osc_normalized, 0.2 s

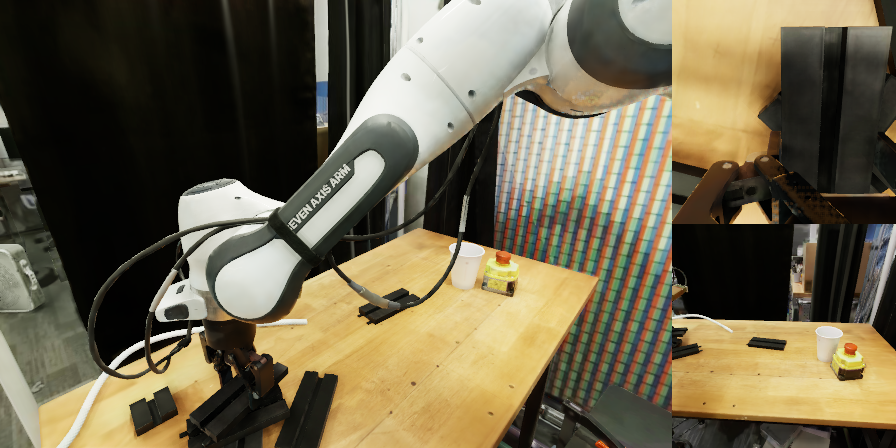R 518 401 58, 1 1 -100, -93 -37 -1, 64. Camera 85 488 494, 78 -51 -35, -56 -83 -4

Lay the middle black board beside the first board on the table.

[0.000, -0.299, 0.131, 0.004, -0.006, -0.053, 0.43]
